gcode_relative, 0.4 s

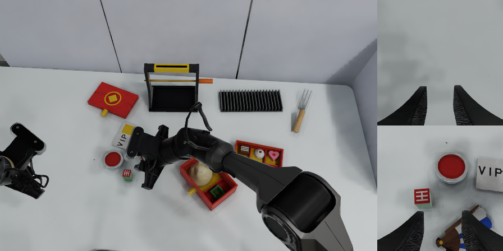R 323 102 88, 13 62 -78, 99 -16 3, 36. L 258 365 156, 35 22 -91, -49 -78 -38, 25. Camera 11 -37 827, 50 2 -87, 5 -100 0

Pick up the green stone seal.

T1 G91 G1 X-4.7 Y13.7 Z-7.2 A-0.2 B0.4 C4.3 S36.6
T2 G91 G1 X-8.2 Y20.0 Z-0.6 A-6.1 B-1.4 C14.9 S25.2
